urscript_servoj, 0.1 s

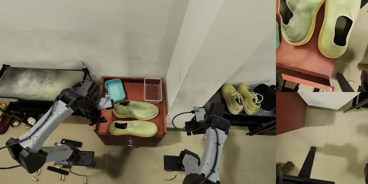R joints -22 56 54 -76 -8 -31, 167 -354 529, 25 4 -97, 17 -99 0, 97. L joints -30 73 75 -73 16 41, 204 140 586, 12 -40 -91, -96 -29 1, 96. Camera -103 -37 1345, 50 0 -86, 5 -100 2
servoj([-0.3922, 0.9762, 0.9500, -1.3290, -0.1359, -0.5471]) # right
rq_move(2) # right
servoj([-0.5155, 1.2826, 1.3033, -1.2776, 0.2878, 0.7125]) # left
rq_move(6) # left

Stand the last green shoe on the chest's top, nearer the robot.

rq_move(0) # right
servoj([-0.5104, 1.2796, 1.2987, -1.2832, 0.2920, 0.7146]) # left
